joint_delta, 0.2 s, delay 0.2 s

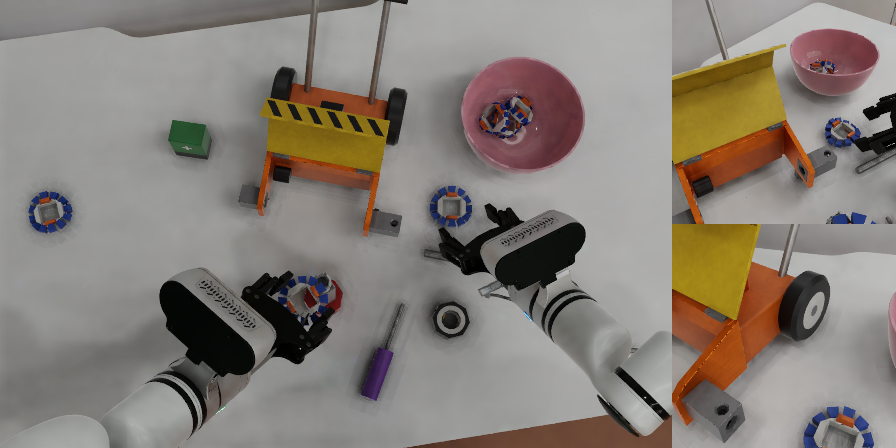R joints -5 105 -125 -89 6 25 23, 367 -190 34, 67 23 -71, 33 -95 0, 58. L joints -34 -83 163 119 2 -43 -64, 290 25 144, 45 -54 -71, -77 -64 0, 52. Camera 152 9 975, 25 -4 -97, -15 -99 0

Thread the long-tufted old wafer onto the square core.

R576539516606507475506496 L477444467435451502540459
